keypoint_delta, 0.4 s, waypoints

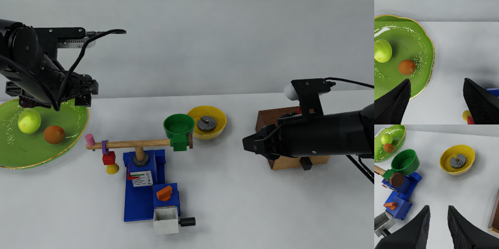R 108 418 359, -60 64 48, 78 35 51, 22. L -231 378 433, -3 86 51, 100 2 3, 66. Camera 540, -2 72 69, 100 3 0

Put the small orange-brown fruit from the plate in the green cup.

R500500500496498498503501502 L427567511499501499500504492
